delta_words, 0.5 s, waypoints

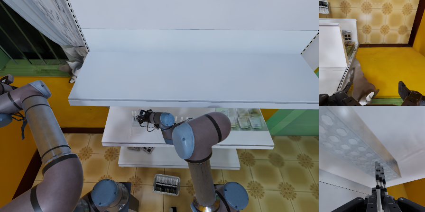R -157 994 613, -63 61 47, -63 -5 -77, 10. L -641 664 512, 0 88 48, -100 -2 3, 88. Camera 1656, -2 82 57, 100 2 0

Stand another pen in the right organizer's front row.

R right 39 up 81 near 6 tipaway 0 close 10 L right 0
